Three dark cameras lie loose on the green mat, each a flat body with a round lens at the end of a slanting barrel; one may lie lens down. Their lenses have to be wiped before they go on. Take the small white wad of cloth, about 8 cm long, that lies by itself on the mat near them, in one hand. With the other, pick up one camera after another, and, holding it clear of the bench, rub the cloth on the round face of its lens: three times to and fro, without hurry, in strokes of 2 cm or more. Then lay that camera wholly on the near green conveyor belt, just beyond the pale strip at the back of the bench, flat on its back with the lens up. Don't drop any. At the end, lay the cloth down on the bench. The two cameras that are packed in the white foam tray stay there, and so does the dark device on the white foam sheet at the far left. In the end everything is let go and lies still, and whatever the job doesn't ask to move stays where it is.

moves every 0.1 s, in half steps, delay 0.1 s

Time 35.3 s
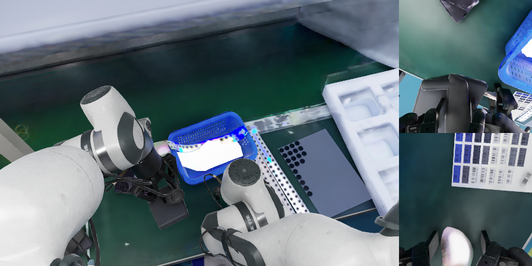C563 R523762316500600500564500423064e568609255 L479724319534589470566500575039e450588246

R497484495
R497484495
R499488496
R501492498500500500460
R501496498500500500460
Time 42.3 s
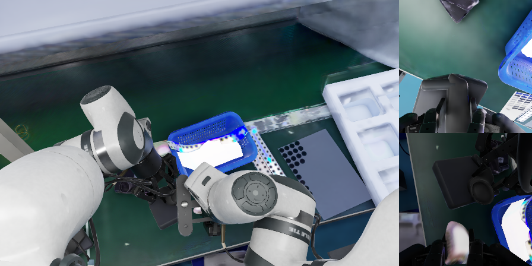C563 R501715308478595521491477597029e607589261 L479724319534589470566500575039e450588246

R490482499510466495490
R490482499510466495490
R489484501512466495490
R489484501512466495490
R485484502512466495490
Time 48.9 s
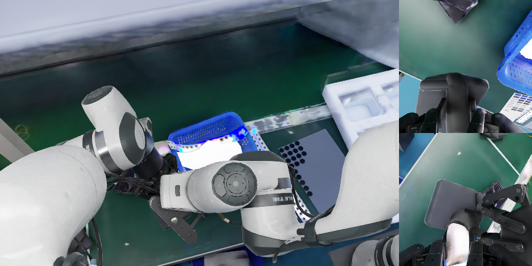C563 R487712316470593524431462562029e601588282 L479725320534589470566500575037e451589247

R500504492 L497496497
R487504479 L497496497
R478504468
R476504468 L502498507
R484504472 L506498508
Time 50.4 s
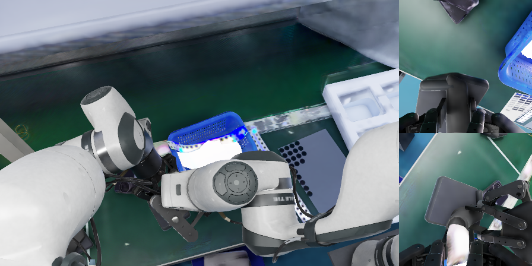C563 R487712316471593524431462562029e601588281 L479724319534589470566500575037e451589247

R491504483
R486504479
R484504476 L505498506
R485502474 L507498504
R491502483 L507498504
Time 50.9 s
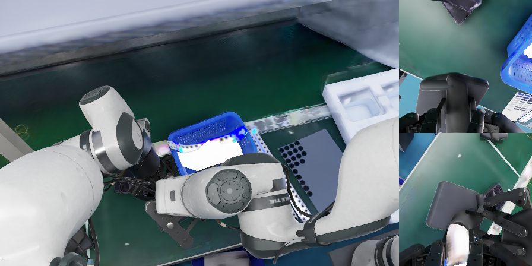C563 R485712313471593525431462561029e600589284 L478724319534589469567501575037e450588247

R491502483 L506498502
R492504485
R491504483
R495502490
R499502496 L498504499
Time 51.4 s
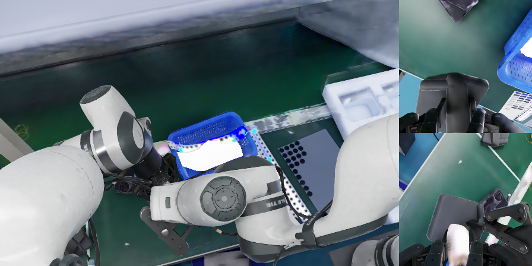C563 R482712310471593524431463562029e600589286 L479723320535589470566500575037e450588246

R499502502 L496504499
R499506504 L496504499
R497508503 L496504499
R500500500
R500500500
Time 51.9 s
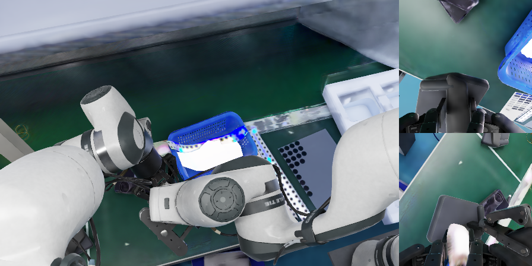C563 R482713310471593524431463562029e599590288 L479724319534589470566500575037e451588247

hold
hold
hold
hold
hold
hold
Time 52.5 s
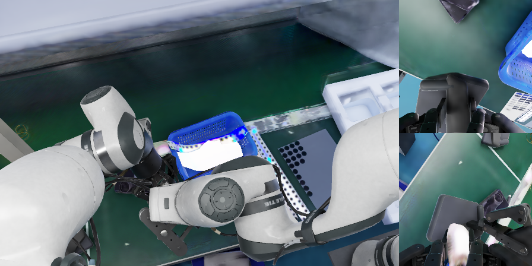C563 R482713310471593524431463562029e599590287 L479724319534589470566500575037e451588247

R509488499
R518474497502498501490
R521476498506496502490
R520488498505496504490
R516500503
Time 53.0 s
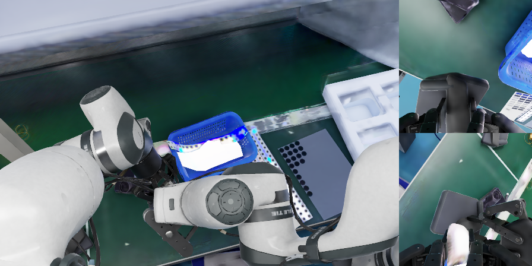C563 R485709309471592526430461560029e602588277 L479724319534589470566500575037e450588247

R514494509501498502490
R514492502506496502490
R511494499
R507498504
R501498504
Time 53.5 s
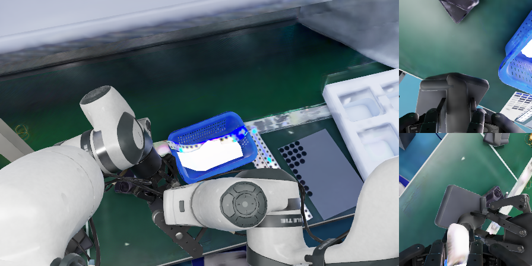C563 R488708310469591527429459557029e604588270 L479724319534589470566500575037e450588247

hold
hold
hold
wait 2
R505502504504498501490
R508506509507496504490
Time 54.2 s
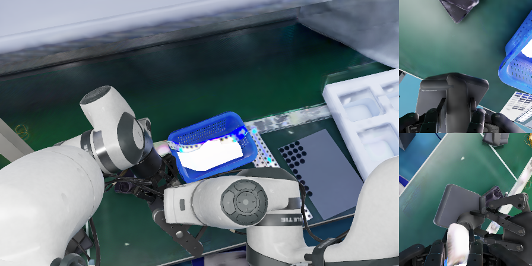C563 R488708310468591527429459557028e604588270 L479724319534589470566500575037e450588247

R508508509505496504490
R503510505503498503490
R499506504
R497508503
R497510503
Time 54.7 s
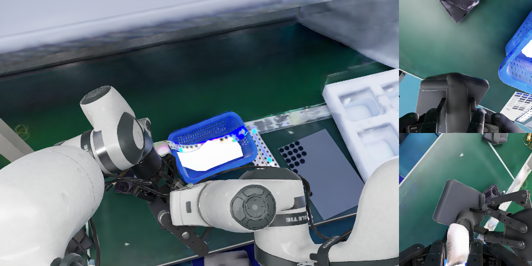C563 R489710312466589529429455554028e604588270 L479724319534589470566500575037e451588247

R495510503
R493508502
R493508502
R496508501
R497510503
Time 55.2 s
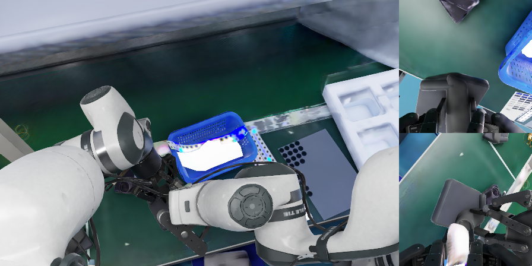C563 R488712313466589529429455554028e602588274 L479724319534589470566500575037e451588247

R495508503
R495510503
R500500500 L502496499
R500500500 L507494498
R502498499 L507492498
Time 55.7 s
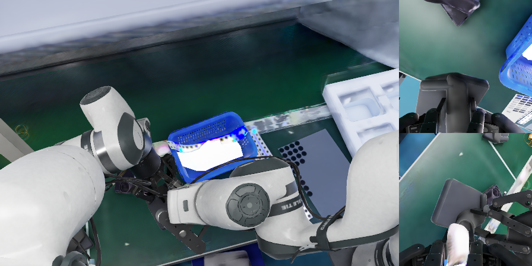C563 R487713313466589529429455554028e602588278 L478725320533589470566500575037e451589247

R502500499 L505496497
R502498499 L504496499
R504498499 L504496499
R504498499 L504498499
hold
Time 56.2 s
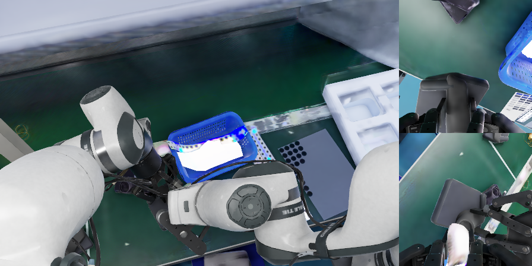C563 R488712313466589529429455554028e602588275 L479724319534589470566500575037e451588247

hold
R495500494
R493500489
R486500479
R480500471
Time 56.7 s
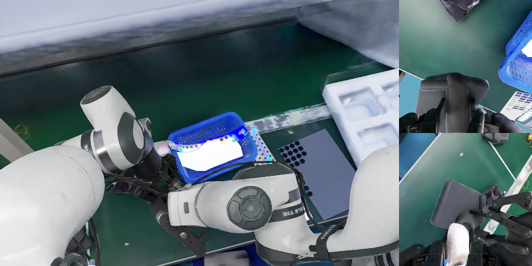C563 R487712312466589530429455554028e602588275 L479724319534589469566500575037e451588247

R482502476
R486504485
R495506503 L494504498
R501506511 L494504498
R512506522 L496502499
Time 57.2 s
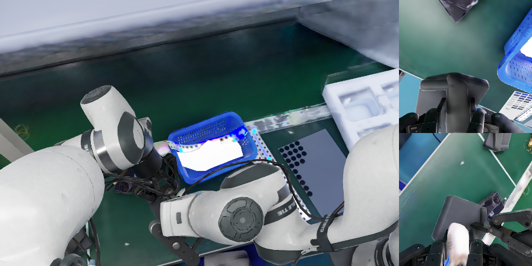C563 R484713308466589529429455554028e601589282 L479724320534589470566500575037e450588246

R518506524
R525504533
R530502532 L501496496
R529502528 L502496494
R524502518 L502496494
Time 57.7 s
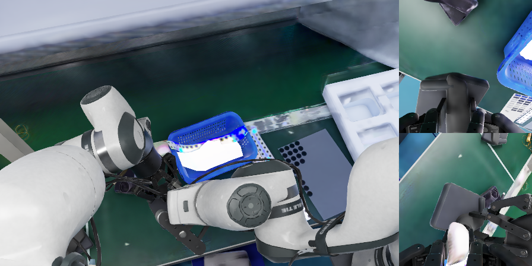C563 R488712313465589529429454554028e601588276 L479724320534589470566500575037e451589247

R506502500
R497502491
R485504474
R475504465
R475502465 L503498505
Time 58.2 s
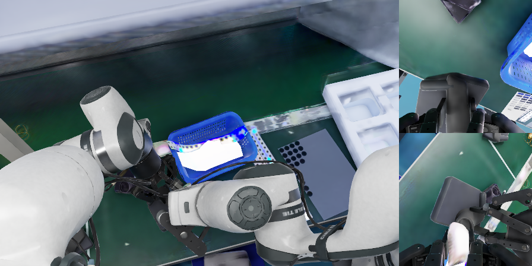C563 R487712312466589530429455553028e602588274 L478724319534589469567501575037e451588247

R481500473 L505498504
R497500491 L504500501
R505500504
R513502521 L496504499
R518506524 L496504499
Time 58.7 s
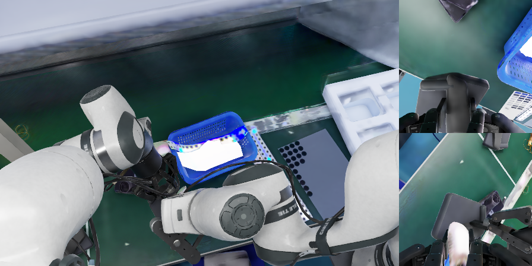C563 R485712308465589529429455554028e601588280 L479724320535589470566500575037e450588246

R522510532 L496504499
R525508533
R525504529 L502496494
R524502524 L502496492
R508502500 L502494494
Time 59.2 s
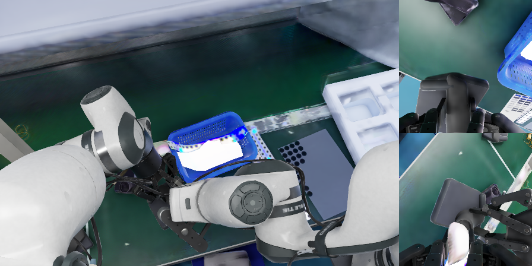C563 R488713314465589529429455554028e601588275 L479725320534589470566500575037e451589247

R497502489 L501496498
R485502474 L501496498
R475504465 L503496503
R474502463 L505496506
R481498473 L508494509
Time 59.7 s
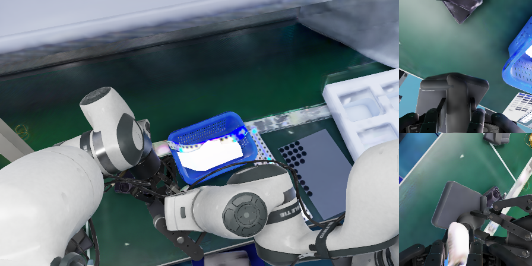C563 R486713310466589530429455553028e601588277 L478725319533589469567501574037e450588247

R497500491 L507496504
R506500500
R514502517 L498504499
R517506526 L496504501
R524508532 L495504496
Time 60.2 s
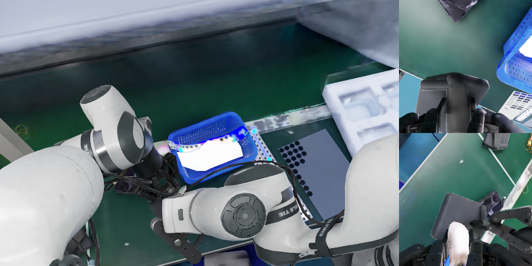C563 R485712309465589529429455553028e601588279 L480723320535589470566500575037e450588246

R527512542 L494504494
R528510540 L493504489
R531508537504504495490 L493504483496504501490
R523506526504504495490 L491504481496506501490
R507504498 L498496487
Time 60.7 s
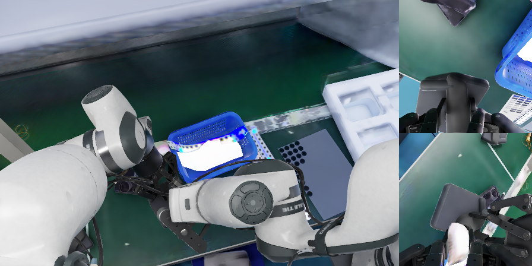C563 R488713314464589529429454554028e601588276 L479725320533590471566500575037e451589247

R491502481 L499494496
R490502478 L502494501
R489502476 L505496504
R489500476 L506496506
R493500481 L506496506
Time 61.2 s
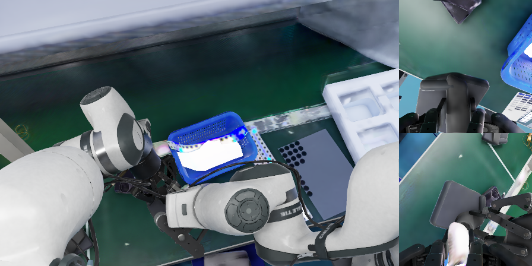C563 R486712311465589530429454554028e601588275 L478724319533589469567501574037e450588246

R493500483 L505498504
R493502481 L504500501
R492500485
R493502496 L496504501
R494502498e505500545 L496504499
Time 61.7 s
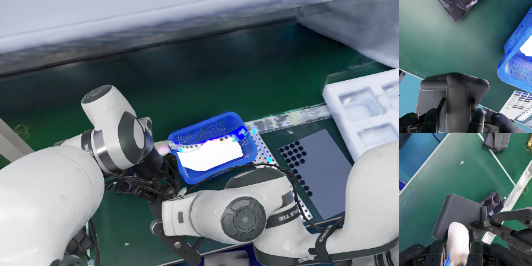C563 R485712307465589529429455554028e601588277 L479723319534589470567500575037e450588246

R497504503e505500539 L496504499
R498506501e507500531 L496504499
R497508503e508500528
R500500500
R500500500
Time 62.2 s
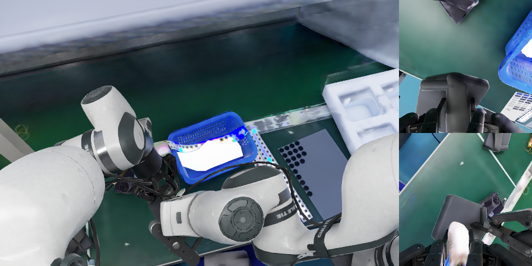C563 R484713307465589529429455554028e600589279 L479724319534589470567500575037e451588246

hold
hold
hold
hold
hold
